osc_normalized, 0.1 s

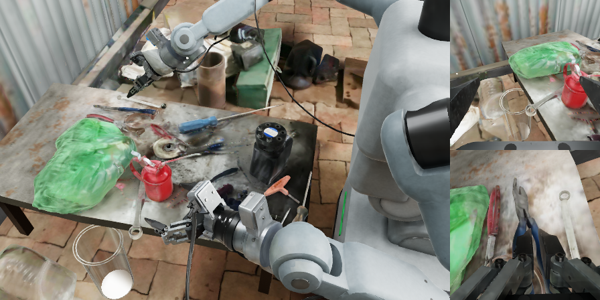R 775 -137 67, 67 17 -73, -5 -96 -27, 9. L 421 331 246, 93 -26 -26, -27 -96 -4, 101. Camera 169 717 859, 21 -66 -72, -95 -31 0

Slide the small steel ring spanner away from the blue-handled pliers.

[-0.060, -0.021, 0.010, -0.037, -0.012, 0.016, 0.64, 0.000, 0.000, 0.000, 0.000, 0.000, 0.000, -1.00]
